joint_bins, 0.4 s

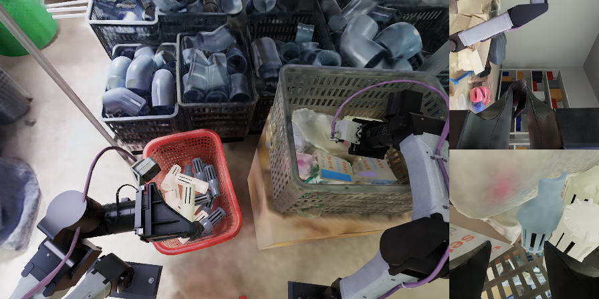R joints -9 112 109 -64 -4 -95, 457 -406 458, 39 0 -92, 92 -6 39, 58. L joints -25 37 43 -7 50 -91, 118 87 637, 26 -97 0, 2 0 100, 15. Camera 55 25 1082, 46 3 -89, 11 -99 2

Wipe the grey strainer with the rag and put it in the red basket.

129 143 144 129 127 129 168 128 128 128 128 128 128 0
